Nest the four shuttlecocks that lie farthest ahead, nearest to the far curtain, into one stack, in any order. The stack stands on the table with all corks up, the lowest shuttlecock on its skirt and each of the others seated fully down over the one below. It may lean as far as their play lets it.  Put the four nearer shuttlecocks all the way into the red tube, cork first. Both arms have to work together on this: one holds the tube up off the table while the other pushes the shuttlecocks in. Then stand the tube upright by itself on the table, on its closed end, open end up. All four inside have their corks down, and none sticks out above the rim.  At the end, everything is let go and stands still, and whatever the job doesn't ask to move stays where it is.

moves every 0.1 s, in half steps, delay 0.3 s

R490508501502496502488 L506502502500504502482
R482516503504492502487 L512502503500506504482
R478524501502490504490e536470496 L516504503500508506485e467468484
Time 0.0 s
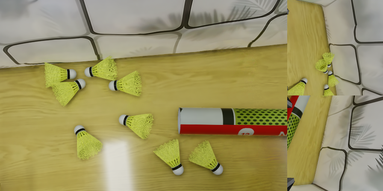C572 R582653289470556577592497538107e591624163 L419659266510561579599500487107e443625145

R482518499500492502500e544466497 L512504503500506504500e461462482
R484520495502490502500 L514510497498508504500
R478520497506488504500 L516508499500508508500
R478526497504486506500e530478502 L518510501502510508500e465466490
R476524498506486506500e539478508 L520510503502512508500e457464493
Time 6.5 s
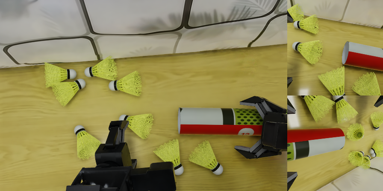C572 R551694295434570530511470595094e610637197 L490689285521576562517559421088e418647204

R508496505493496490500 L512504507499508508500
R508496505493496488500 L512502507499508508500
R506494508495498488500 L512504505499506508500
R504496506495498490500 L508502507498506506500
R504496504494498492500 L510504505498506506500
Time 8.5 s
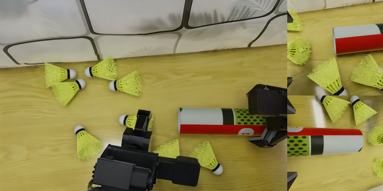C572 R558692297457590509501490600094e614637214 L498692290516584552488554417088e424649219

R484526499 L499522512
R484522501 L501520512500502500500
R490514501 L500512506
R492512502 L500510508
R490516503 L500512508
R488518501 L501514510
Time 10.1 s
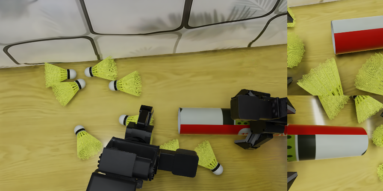C572 R553703298458590509501490600094e610640216 L499701295516584552486554417088e426649220

R492510502 L502508504
R492510500 L502508506
R494508502 L502508506
R494510502 L502506506
R494510502 L500506504
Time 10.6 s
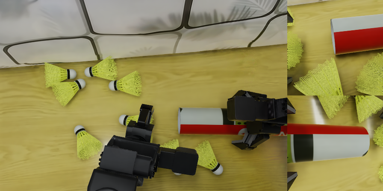C572 R551705298458590509501490600094e609641216 L500703296516584552486554417088e426650220

R494506500 L500504504
hold
hold
hold
R498500500500500502460 L500500500500500500461
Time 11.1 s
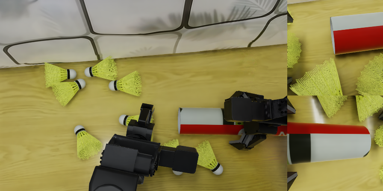C572 R551707298458590509501490600094e608641216 L500705297516584552486554417088e427650221

R500500500500500502460 L500500500500500500461
R500500500500500500460 L500500500500500500471
R500500500500500500460 L500500500500500500490
R500500498500500500460
R500500498500500500460
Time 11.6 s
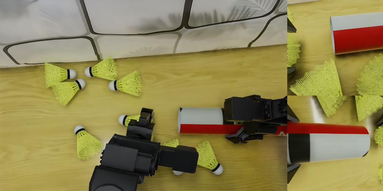C572 R550707299457590509501490599066e608641216 L500705297516584552486554417056e427650221

R500500500500500500460
hold
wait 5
R496490500 L500494500498502492500
R494480500 L500488500497506482500
R482470503500498504490 L490480503496510472500
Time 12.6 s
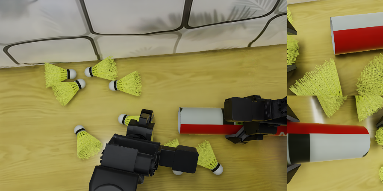C572 R550707298457590510501490599066e608641216 L500705297516584552486554417053e426649220

R474466504498496504490 L486474505492512466500
R466464506498496506490 L479466511492510466500
R460466506501496510490 L477460517494510464500
R460468506499496512490 L475456516492510464500
R462470504499494512490 L469454520492510466500
